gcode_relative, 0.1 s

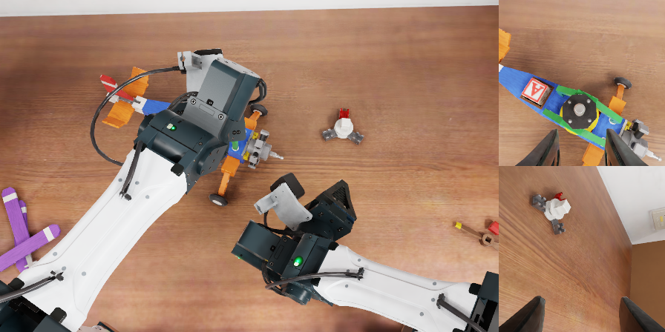R 257 -121 147, 81 -42 -41, 17 -49 85, 49. L 378 77 237, 65 4 -76, 8 -100 2, 31. Camera 24 20 904, 36 0 -93, -3 -100 -1

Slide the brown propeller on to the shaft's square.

T1 G91 G1 X-1.6 Y-11.7 Z-2.9 A-1.8 B3.2 C-0.6 S42.9
T2 G91 G1 X-10.2 Y1.0 Z-9.9 A-0.1 B-2.0 C-3.1 S41.3
